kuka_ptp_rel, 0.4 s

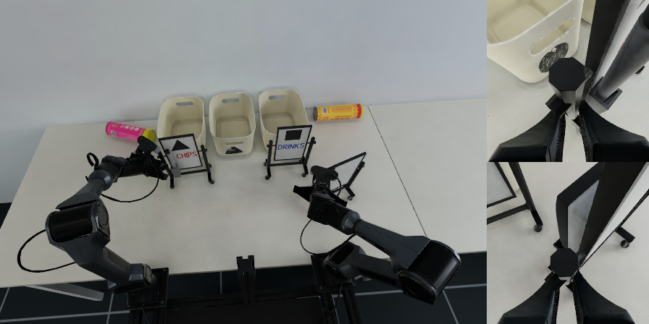R joints 37 62 -25 -48 49 91, 227 -287 139, 58 -29 -76, -43 -90 1, 13. L joints 9 96 -54 -55 38 96, 389 253 137, 48 -41 -78, -65 -76 0, 13. Camera -152 -21 941, 55 -2 -84, -8 -100 -3

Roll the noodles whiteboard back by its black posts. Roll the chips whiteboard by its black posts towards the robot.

R: PTP_REL {A1 20.29, A2 -8.41, A3 3.68, A4 2.27, A5 5.88, A6 -0.21}
R: GRIP(0.0)
L: GRIP(0.0)
